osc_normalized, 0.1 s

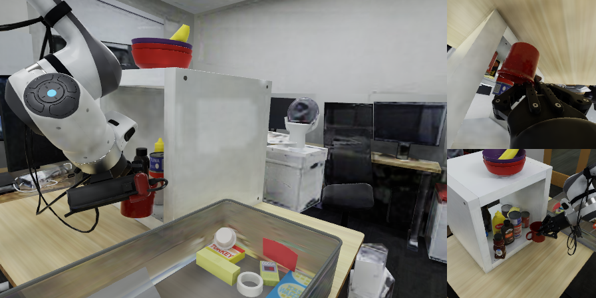R 507 -41 131, 61 47 -64, -73 64 -23, 12. Camera 131 -598 360, 81 56 -20, 58 -81 5

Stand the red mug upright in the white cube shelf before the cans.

[0.018, -0.002, -0.014, 0.002, -0.005, -0.002, 1.00]
